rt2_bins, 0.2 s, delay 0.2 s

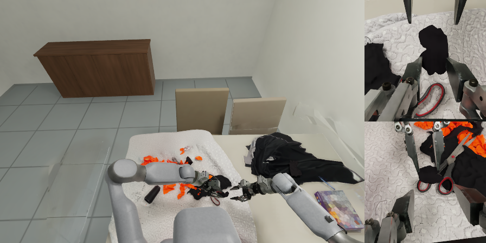R 357 -233 144, 13 70 -71, 98 -18 1, 52. L 364 -182 123, -13 -73 -67, -99 17 0, 29. Camera -57 47 1202, 69 0 -72, -3 -100 -2

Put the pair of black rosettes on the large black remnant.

0 129 132 125 128 128 128 122 128 128 128 128 128 128 255
